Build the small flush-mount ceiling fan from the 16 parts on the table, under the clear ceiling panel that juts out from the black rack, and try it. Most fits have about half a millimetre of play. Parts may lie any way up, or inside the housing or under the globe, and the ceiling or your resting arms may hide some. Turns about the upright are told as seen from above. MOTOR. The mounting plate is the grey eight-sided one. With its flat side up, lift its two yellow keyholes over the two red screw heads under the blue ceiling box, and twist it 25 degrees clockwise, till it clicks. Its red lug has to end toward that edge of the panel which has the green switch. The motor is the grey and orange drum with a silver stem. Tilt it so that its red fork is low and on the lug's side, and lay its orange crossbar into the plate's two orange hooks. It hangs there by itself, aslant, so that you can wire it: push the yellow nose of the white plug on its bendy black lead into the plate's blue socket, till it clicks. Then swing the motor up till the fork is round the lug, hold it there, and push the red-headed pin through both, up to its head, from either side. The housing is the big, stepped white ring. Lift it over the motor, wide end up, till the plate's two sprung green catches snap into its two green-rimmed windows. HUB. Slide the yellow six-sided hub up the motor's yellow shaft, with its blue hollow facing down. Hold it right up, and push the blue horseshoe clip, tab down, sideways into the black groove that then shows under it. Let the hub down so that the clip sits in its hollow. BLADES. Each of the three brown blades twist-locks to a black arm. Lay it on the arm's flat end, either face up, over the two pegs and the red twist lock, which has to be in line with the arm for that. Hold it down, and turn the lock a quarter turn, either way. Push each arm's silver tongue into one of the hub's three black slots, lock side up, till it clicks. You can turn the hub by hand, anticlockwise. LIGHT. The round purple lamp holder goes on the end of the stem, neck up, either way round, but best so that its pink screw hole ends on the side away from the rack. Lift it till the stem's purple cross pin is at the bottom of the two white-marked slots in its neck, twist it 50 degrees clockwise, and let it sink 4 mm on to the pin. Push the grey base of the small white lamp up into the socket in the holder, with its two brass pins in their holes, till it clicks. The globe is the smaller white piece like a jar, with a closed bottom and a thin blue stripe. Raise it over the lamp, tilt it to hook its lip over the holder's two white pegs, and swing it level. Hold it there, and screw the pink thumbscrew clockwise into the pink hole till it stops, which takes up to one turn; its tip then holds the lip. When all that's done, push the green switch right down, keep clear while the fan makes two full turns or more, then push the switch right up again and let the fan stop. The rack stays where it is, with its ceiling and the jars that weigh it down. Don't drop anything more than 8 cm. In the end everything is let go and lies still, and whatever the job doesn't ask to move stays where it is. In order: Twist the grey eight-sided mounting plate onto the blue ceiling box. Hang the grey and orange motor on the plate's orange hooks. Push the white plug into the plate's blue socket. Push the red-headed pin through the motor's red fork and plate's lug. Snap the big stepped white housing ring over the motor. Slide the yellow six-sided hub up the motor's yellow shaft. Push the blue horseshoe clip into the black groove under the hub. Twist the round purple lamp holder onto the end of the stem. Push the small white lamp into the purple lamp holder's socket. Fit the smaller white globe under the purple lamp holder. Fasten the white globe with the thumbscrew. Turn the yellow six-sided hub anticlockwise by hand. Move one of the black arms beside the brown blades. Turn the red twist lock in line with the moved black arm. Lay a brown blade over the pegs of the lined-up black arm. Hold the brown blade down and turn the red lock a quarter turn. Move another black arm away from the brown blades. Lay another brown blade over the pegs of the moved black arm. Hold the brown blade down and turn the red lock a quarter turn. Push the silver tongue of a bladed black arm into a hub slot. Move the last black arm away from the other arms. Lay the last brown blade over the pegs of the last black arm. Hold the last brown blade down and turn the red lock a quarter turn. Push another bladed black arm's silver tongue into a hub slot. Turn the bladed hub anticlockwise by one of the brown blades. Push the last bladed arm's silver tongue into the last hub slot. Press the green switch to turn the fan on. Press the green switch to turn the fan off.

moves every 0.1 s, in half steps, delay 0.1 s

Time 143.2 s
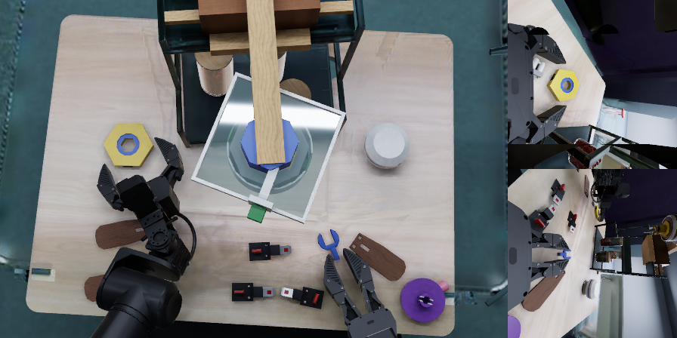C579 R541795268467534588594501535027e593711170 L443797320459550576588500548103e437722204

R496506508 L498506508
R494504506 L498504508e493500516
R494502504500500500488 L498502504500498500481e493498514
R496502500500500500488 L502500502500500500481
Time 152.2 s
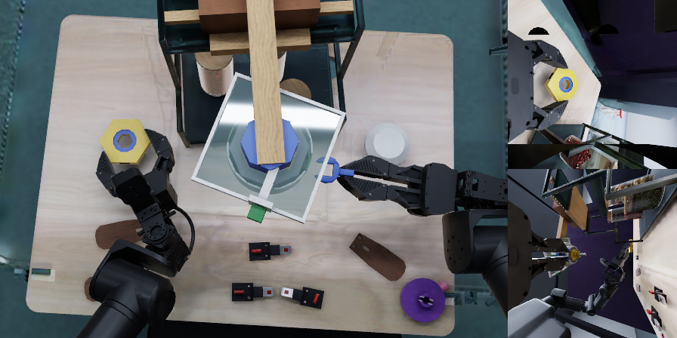C579 R537736295406469512487501401009e605712221 L442789322458550576588499548084e431721203

R498504500
hold
hold
hold
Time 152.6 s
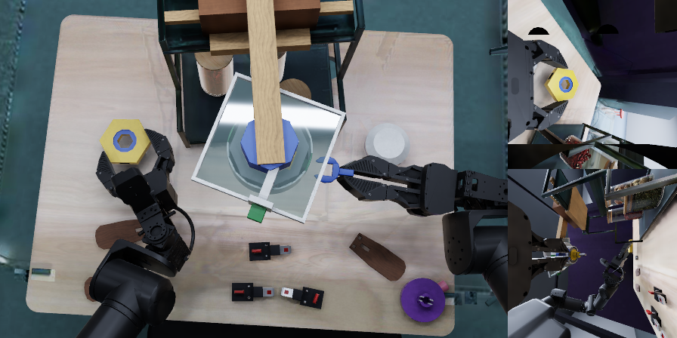C579 R537736295406469512487501401009e606711221 L442789322458550576588499548084e431721203

hold
L504482490510506510490
L505464482523510521490
L511472468523512525490
L510478466523510525490
L513476467521512527490
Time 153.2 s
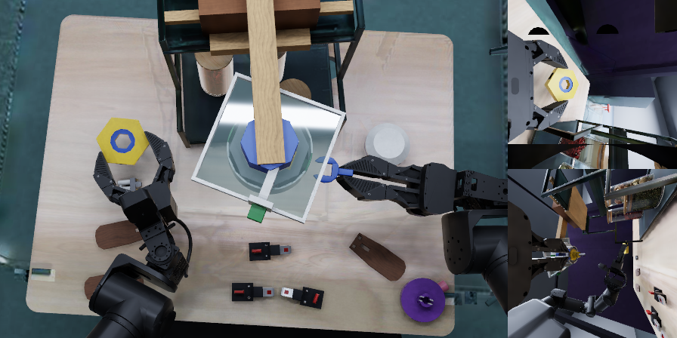C579 R536736295406469512488501401009e606711221 L443781319458530586590505543084e431720201

L515478467517514529490
L517478467515516529490
L517480467513516531490
L518482465511516532490
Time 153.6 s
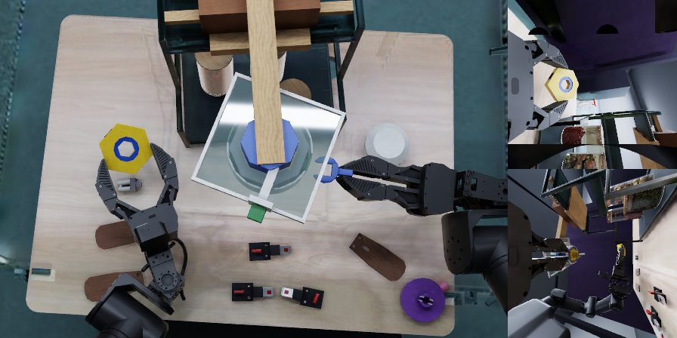C579 R536736295406469512488501401009e606711221 L447774314463509593592518535084e431720200

L518482465511516532490
L519482467511516534490
L519484467509516534490
L519486469507514534490
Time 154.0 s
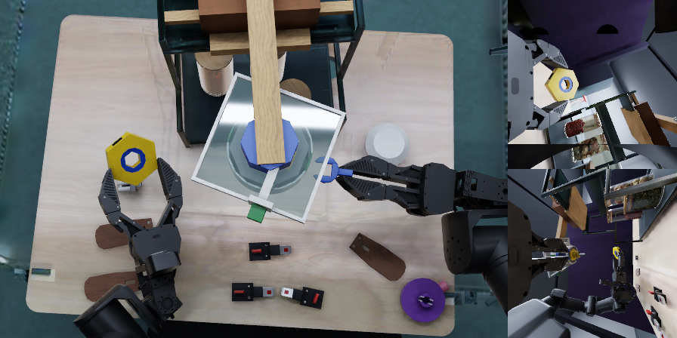C579 R536736295406469512488501401009e606711221 L451768308474492596589536527084e427719199

L521484471508514536490
L523484473508512536490
L521486475506510536490e485490479
L525486475506508536490e489488474
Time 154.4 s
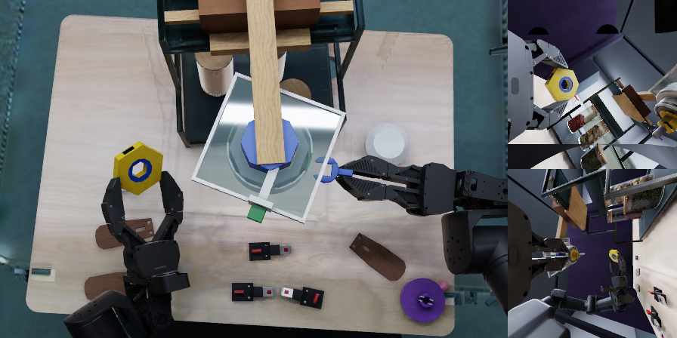C579 R536736295406469512488501401009e606711221 L455764303487481597579557522084e422716198

L517486477506506538490
L519486477506506538490
L519486477504506538490
L521486477504506538490
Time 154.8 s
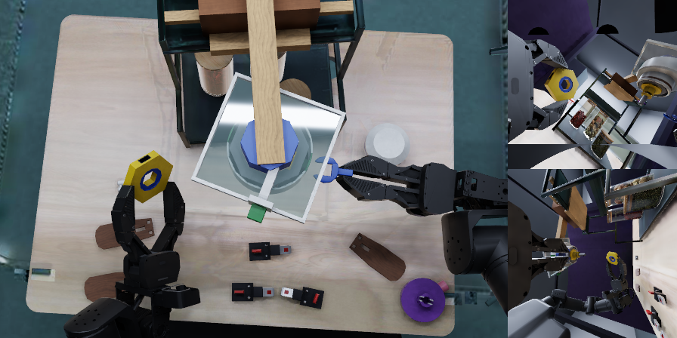C579 R536736295406469512488501401009e606711221 L460762299499475597562576521084e419714194

L521486477506506538490
L523486477506506536490
L523486477506506536490
L525486479508504536490
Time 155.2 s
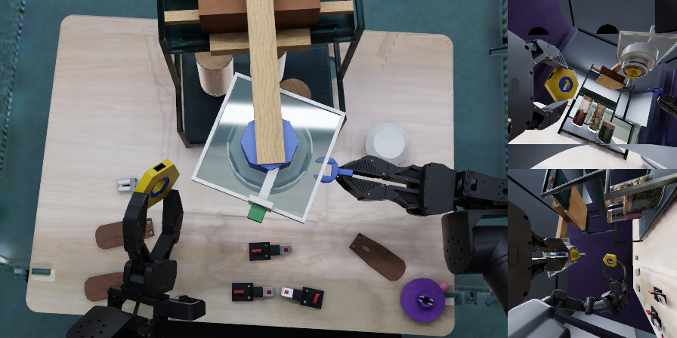C579 R536736295406469512488501401009e606711221 L464758295510472595540589522084e415711191

L525488481510502536490
L525488481512502536490
L523488483512500536490
L523488485514500535490
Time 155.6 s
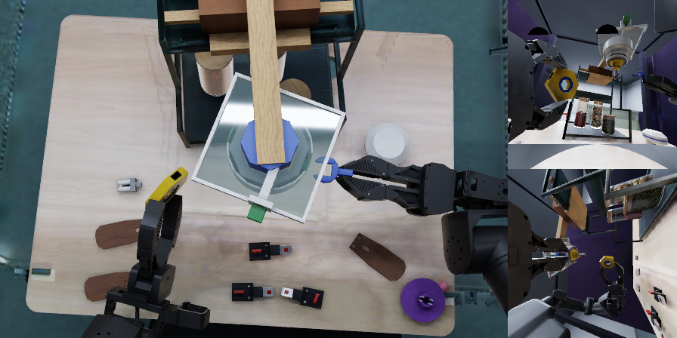C579 R536736295406469512488501401009e606711221 L469755292520468593515595529084e415709189

L525488485515498533490
L525488487515498533490
L525490487516498535490
L523490487516498535490
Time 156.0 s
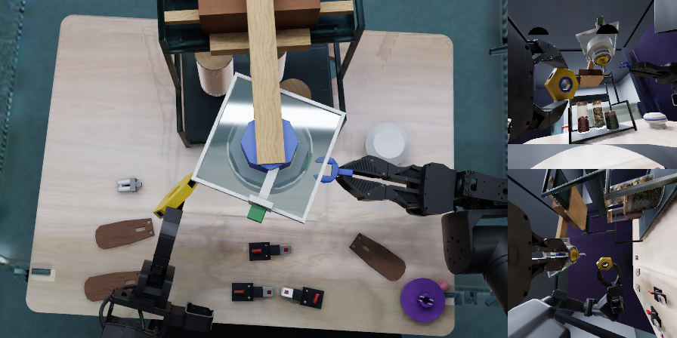C579 R536736295406469512488501401009e606711221 L473752290528464589491591540084e416710188

L523490487515498533490
L523490487515498533490
L523490487516498535490
L526490489517498533490
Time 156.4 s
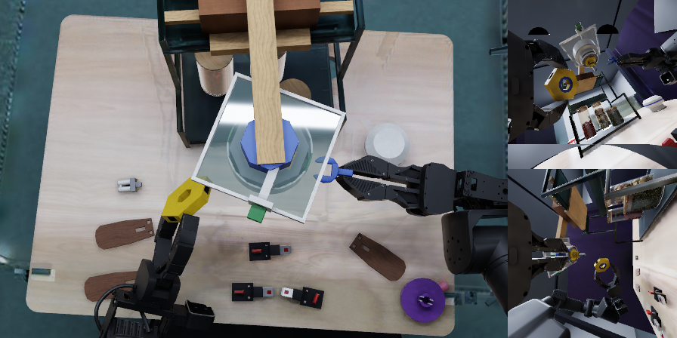C579 R536736295406469512488501401009e606711221 L478749287537462585468580550084e417711188

L524490489519498533490
L524490491521498531490
L522490493521500529490
L522488497525500527490
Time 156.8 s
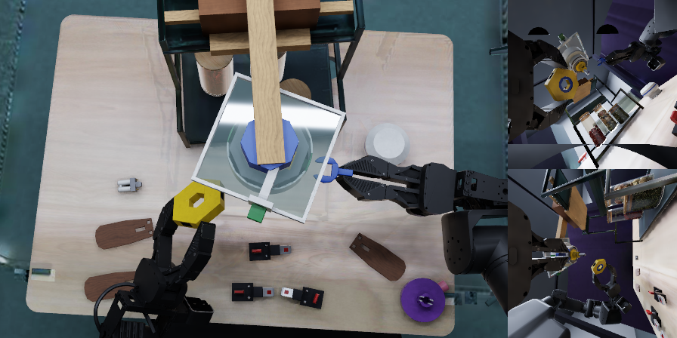C579 R536736295406469512488501401009e606711221 L483746286546459579451562560084e420713189

L520486497527500527490
L520486499529500527490
L518486501529500525490
L518488503529500525490
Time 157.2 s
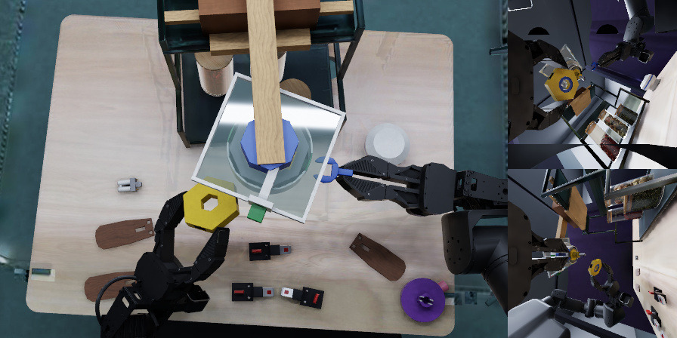C579 R536736295406469512488501401009e606711221 L488743285555454570442539571084e423715192

L518486503529500525490
L516486503529500525490
L516486503531500525490
L529502521521500519490e547522516
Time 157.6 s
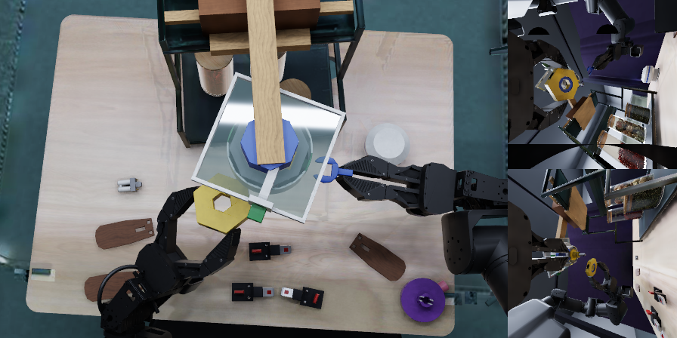C579 R536736295406469512488501401009e606711221 L493740284565451558438511578084e428718196

L544518540513498511490e565526525
L531514533506496504490
L527508531
L529506527
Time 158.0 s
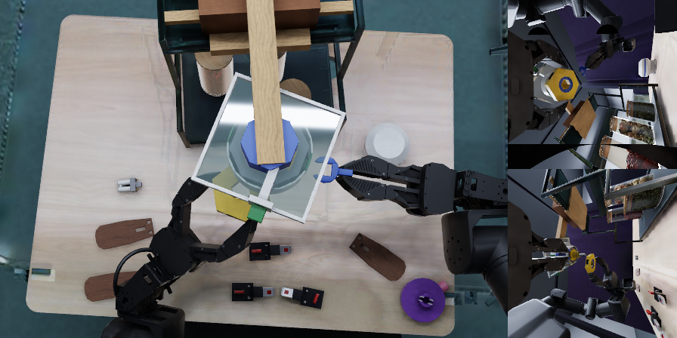C579 R536736295406469512488501401009e606711221 L500742290568451555437500578084e437722201

L533502529
L519504519
L517502515
L517502513
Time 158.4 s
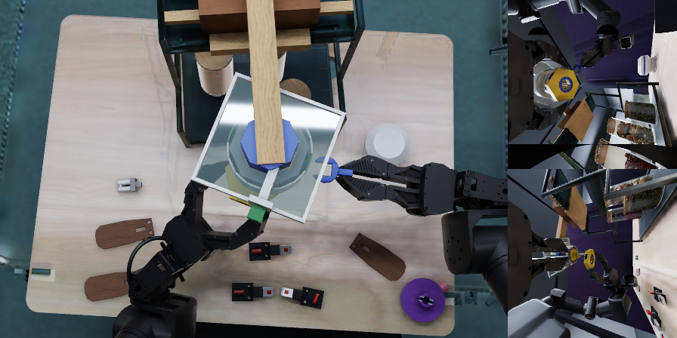C579 R536736295406469512488501401009e606711221 L505742295568451555437500578084e441723204

L517500513
L513502511
L512502507
L510500506
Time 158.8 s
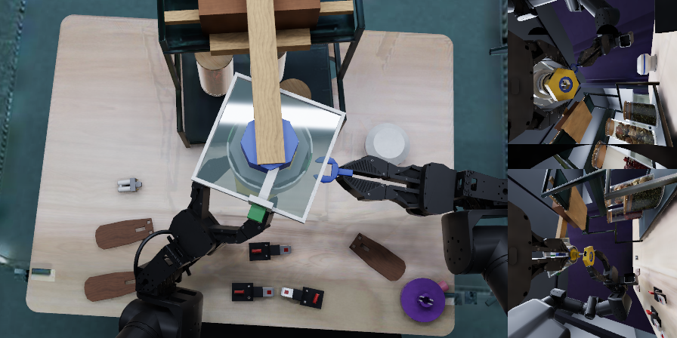C579 R536736295406469512488501401009e606711221 L507742297568451555437500578084e443724206

L510500506
L508500508
L510500508
L506502504
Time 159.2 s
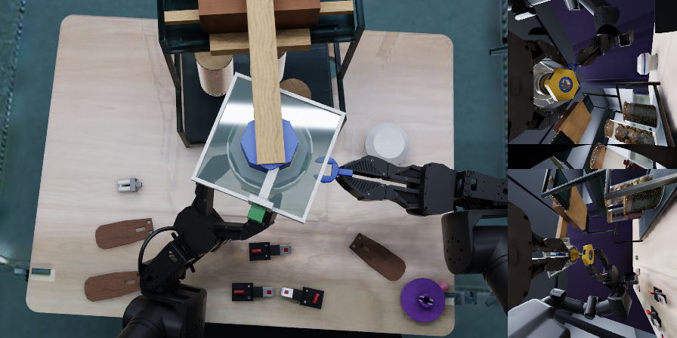C579 R536736295406469512488501401009e606711221 L509742299568451555437500578084e444724207

L504502502e496500510
Le494500508
L504500496
L504500496
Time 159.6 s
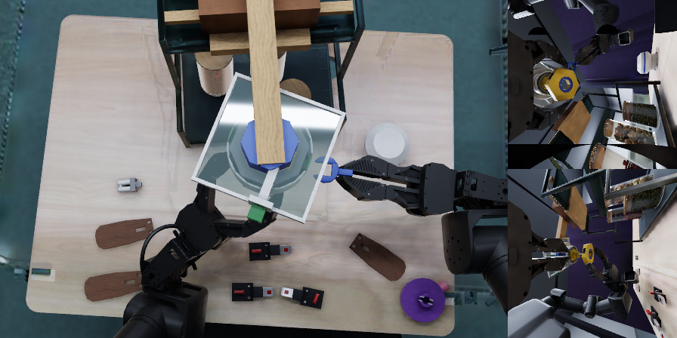C579 R536736295406469512488501401009e606711221 L509742300568451555437500578084e444724209

L502500496
L502500496
L502500496
L502500496
L502500496
L502500496
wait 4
L500490498500504500490
L500478498
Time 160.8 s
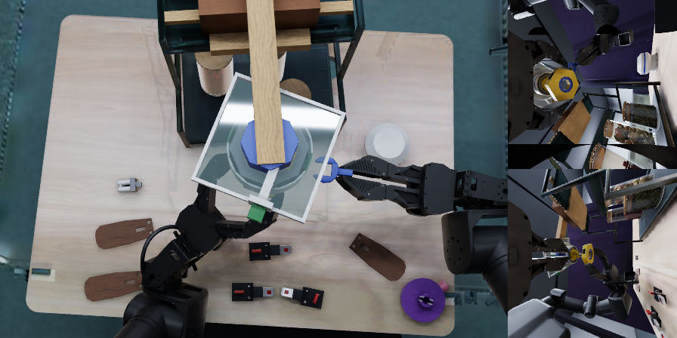C579 R536736295406469512488501401009e606711221 L510742299568451554438500578084e443724209

L500472500500516498490
L502470498500526498490
L502468502502530500490
L506466500502530500490
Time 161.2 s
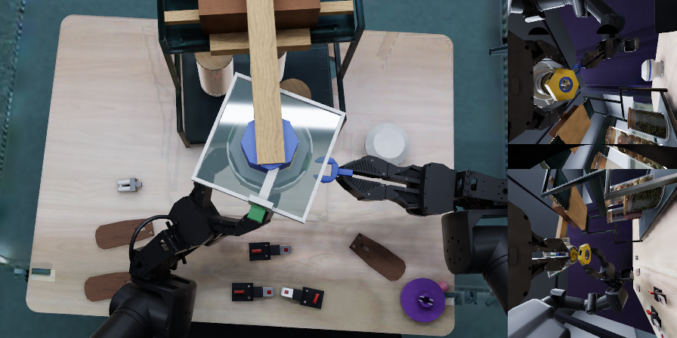C579 R536736295406469512488501401009e606711221 L509738299574451546448501585084e436722210

L504480502500518500490
L502490502500506500490
L504498500
hold
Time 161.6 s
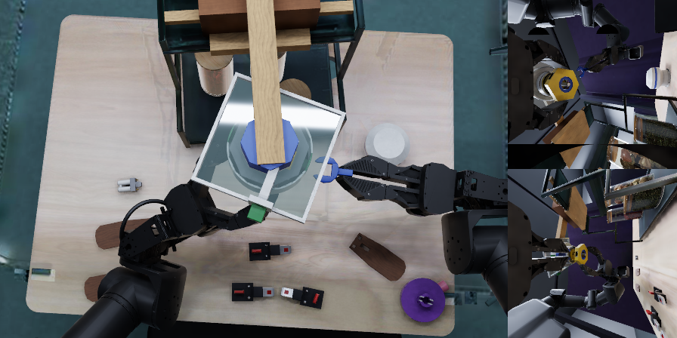C579 R536736295406469512488501401009e606711221 L509734299578451538457501590084e431721213

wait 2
L502496500502496500490
L500492500502494500490
L498488500500492500490
L498488500500494500490
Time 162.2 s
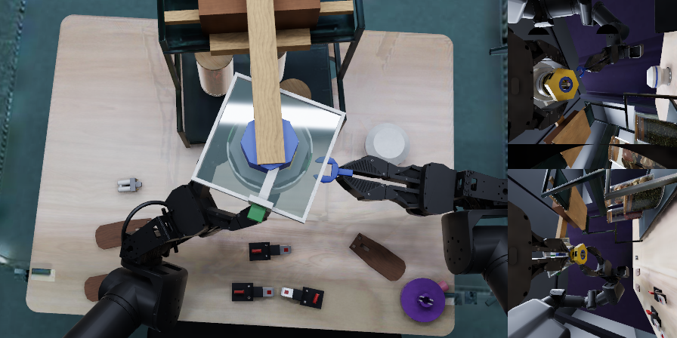C579 R536736295406469512488501401009e606711221 L510733299578451540455501589084e431721212

L498490500500494500490
L498490502500492500490
L498486500500492498490
L498484500502494498490
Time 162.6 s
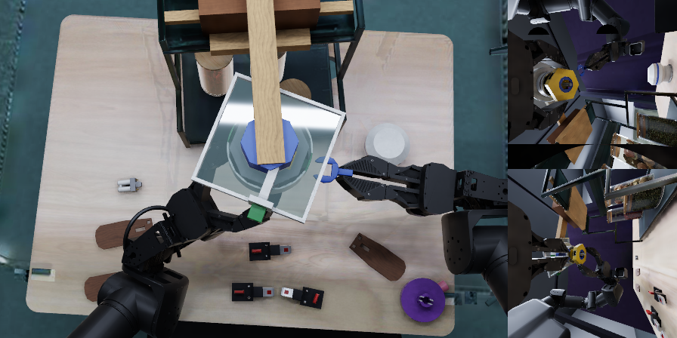C579 R536736295406469512488501401009e606711221 L510732299576452544451501587084e430720210

L498482500502492498490
L498478502504492498490
L500500500500500500490
L500500500500500500490
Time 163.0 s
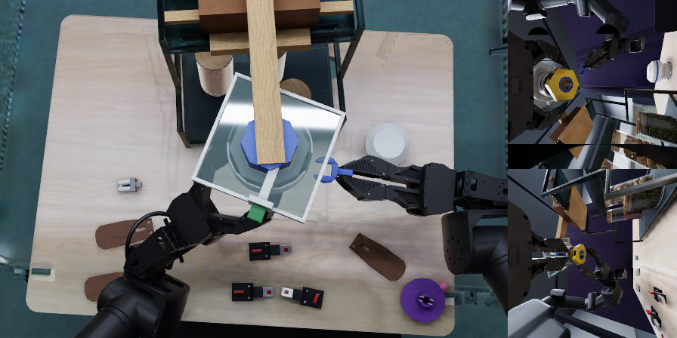C579 R536736295406469512488501401009e606711221 L510732299574453547447502585084e429720208

hold
hold
hold
hold
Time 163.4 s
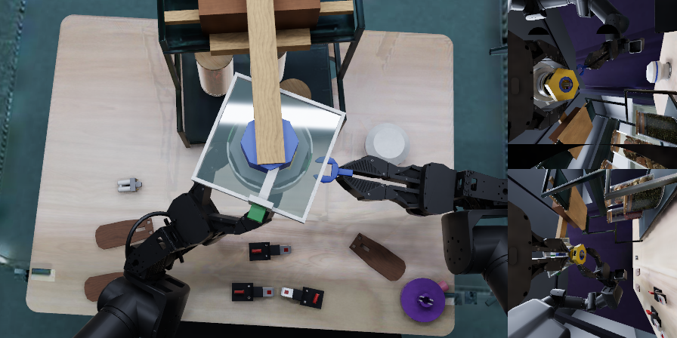C579 R536736295406469512488501401009e606711221 L510732298575453547447502585084e429720207

L498492502502498500490
L500488502502496498490
L500486500502494498490
L500484500
L500480500502496498490
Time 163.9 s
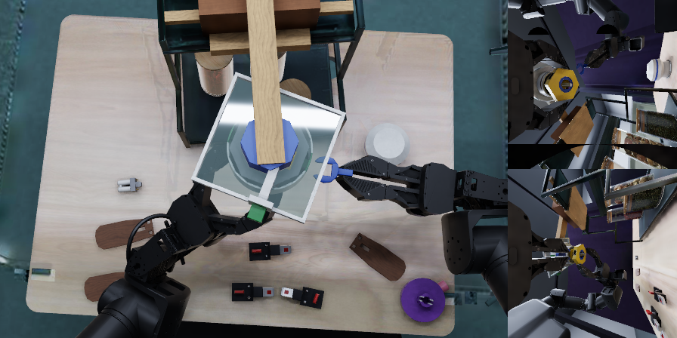C579 R536736295406469512488501401009e606711221 L510732299573453549445502583084e429720206

L500476500504494498490
L500500500500500500490
L500500500500500500490
hold
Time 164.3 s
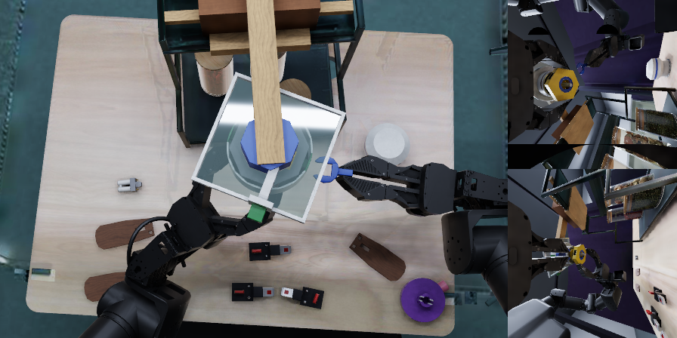C579 R536736295406469512488501401009e606711221 L509732299573454551443502582084e429720205

hold
hold
hold
L500494500
L500490500502498498490
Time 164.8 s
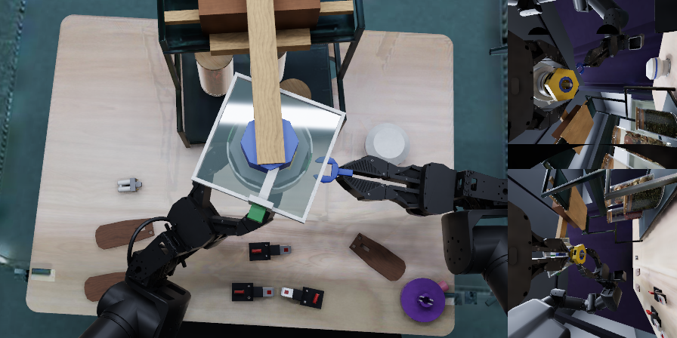C579 R536736295406469512488501401009e606711221 L509732299572454552443502582084e429720205

L500486500502496498490
L500484500
L502482500504498498490
L502478500506498498490
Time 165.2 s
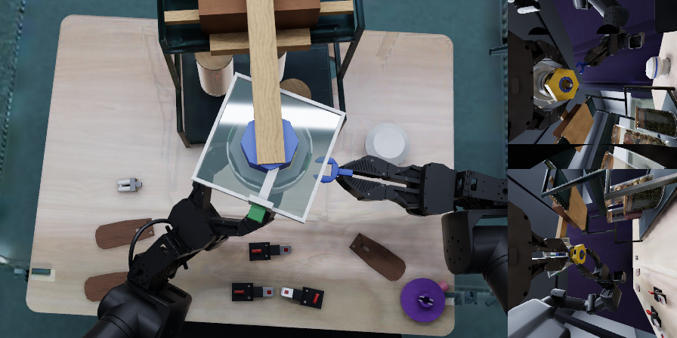C579 R536736295406469512488501401009e606711221 L509732299571455554441503581084e429720204

L500500500500500500490
hold
hold
hold
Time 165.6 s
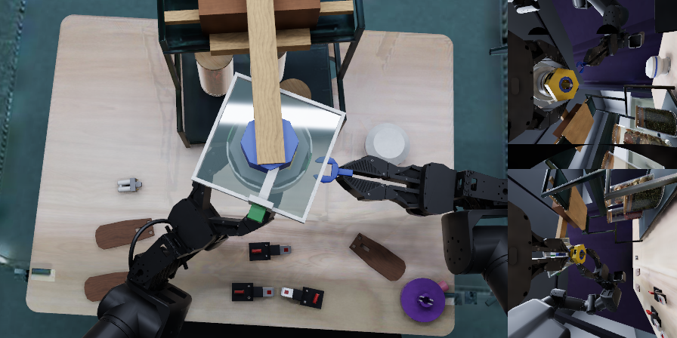C579 R536736295406469512488501401009e606711221 L509732299571455554441502580084e429720204

L502502500502508498490
L502506500504518498490
L502508500506516500490
L502510500504516500490
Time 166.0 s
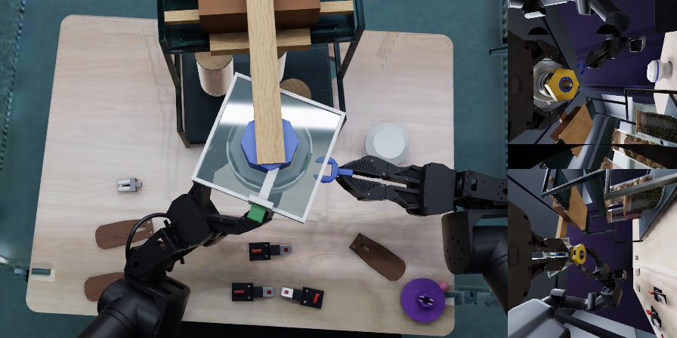C579 R536736295406469512488501401009e606711221 L509732299574453547447502585084e429720207

L502514500504520498490
L502512502502516498490
L502512502500506500490
L502510500
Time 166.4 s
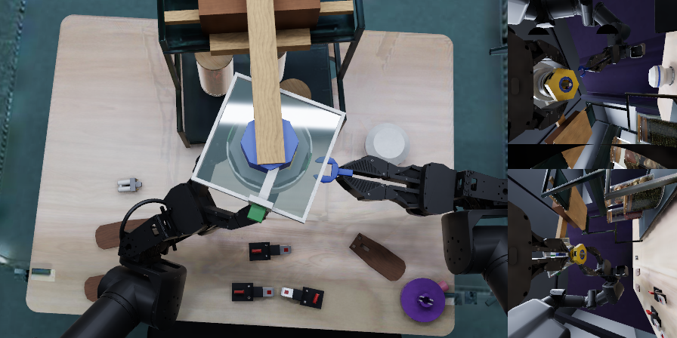C579 R536736295406469512488501401009e606711221 L510733299578450537457500590084e430721213

L500508500
L500506500
L500508500
L500508500
L500508500
L500506500
L500506500
L500506500
L500506500
L500506500
L502504500
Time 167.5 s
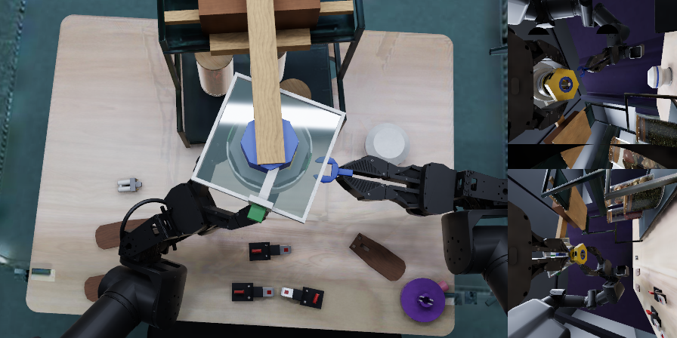C579 R536736295406469512488501401009e606711221 L510734299578450537457500590084e431721214

L502504500
hold
L500504498
L500504498
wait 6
L500502500500514500490
L500502500500528500490
L498498506500534502490
L500496506500534502490
L500496506502518500490
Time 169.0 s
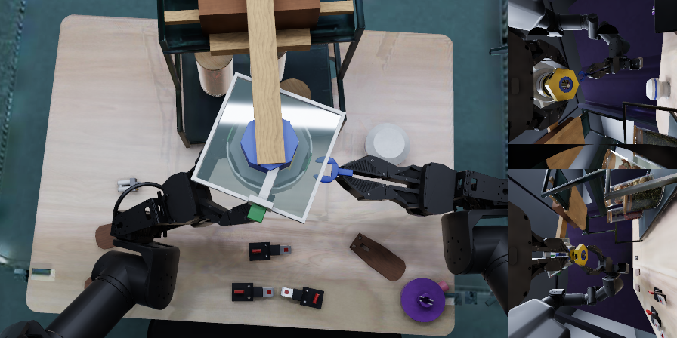C579 R536736295406469512488501401009e606711221 L510734298584451522476501597084e429720219

L500498506
hold
hold
hold
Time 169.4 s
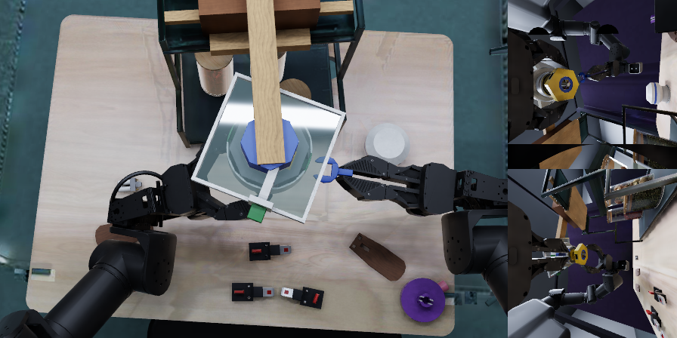C579 R536736295406469512488501401009e606711221 L510734298585451517480500598084e429719222

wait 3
L500494500500498500490
L500490500500494500490
L500488496500492500490
L498492496
L498488498502496500490
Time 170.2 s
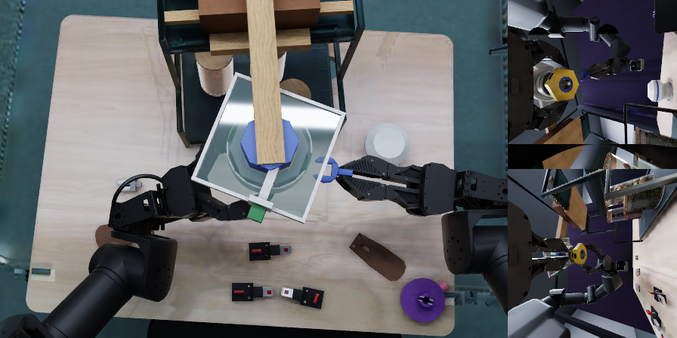C579 R536736295406469512488501401009e606711221 L510733299584451521476501597084e428719221

L500486500502492500490
L500482498502492500490
L498480498502494498490
L500500500500500500490
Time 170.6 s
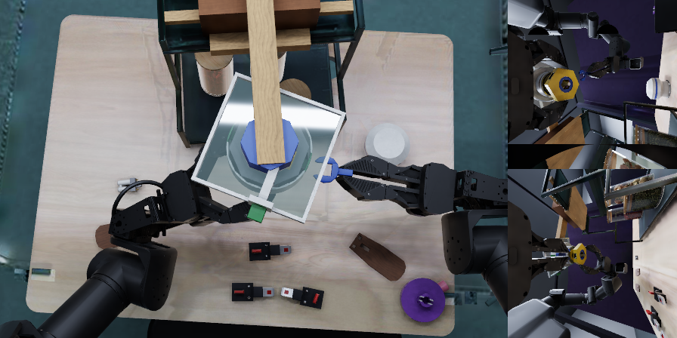C579 R536736295406469512488501401009e606711221 L510733298584452526472502596084e427719219

L500500500500500500490
L498498504
hold
hold
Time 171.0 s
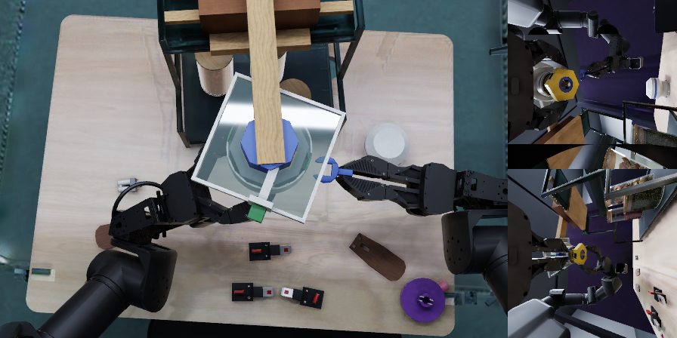C579 R536736295406469512488501401009e606711221 L510733299584452526471502596084e426719218

hold
L500492500502498500490
L500488500502496500490
L498486500502494498490
L498486500
